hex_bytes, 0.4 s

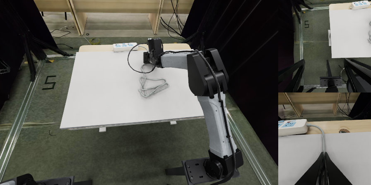R 103 534 636, -8 58 81, 99 -1 10, 6. L -373 248 219, -6 88 47, 100 2 10, 98. Camera 551, 6 83 55, 100 -7 0

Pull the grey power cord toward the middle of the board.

6F088368E9697A06FDFFF800800800800800800000
